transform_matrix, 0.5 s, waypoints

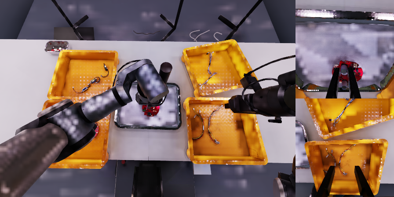R 256 -358 148, 11 3 -99, -3 -100 -4, 45. L 296 0 54, 0 0 -100, 2 -100 0, 16. Camera 147 3 602, 29 1 -96, 2 -100 0
right matrix: 0.993 -0.028 0.113 0.256 -0.032 -0.999 0.034 -0.358 0.112 -0.038 -0.993 0.148; gripper: 0.045
left matrix: 1.000 0.018 -0.003 0.296 0.018 -1.000 -0.002 0.000 -0.003 0.002 -1.000 0.054; gripper: 0.016

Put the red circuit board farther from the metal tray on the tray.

left matrix: 1.000 0.018 -0.003 0.299 0.018 -1.000 0.005 -0.006 -0.003 -0.006 -1.000 0.029; gripper: 0.000
